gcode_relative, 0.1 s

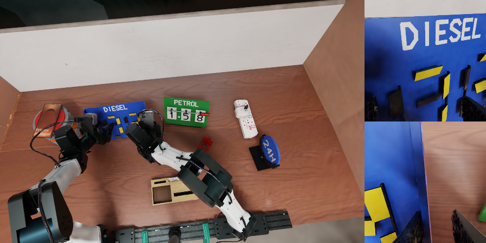R 457 72 90, 86 2 -51, 2 -100 1, 26. L 448 261 124, 81 -41 -42, -36 -91 20, 70. Camera 49 -50 878, 45 -3 -89, -10 -99 -2

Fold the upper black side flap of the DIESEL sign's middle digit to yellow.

T1 G91 G1 X-0.2 Y-0.2 Z-0.4 A0.0 B0.0 C0.0 S25.7
T2 G91 G1 X-0.1 Y-0.1 Z0.5 A0.0 B0.0 C0.0 S70.3
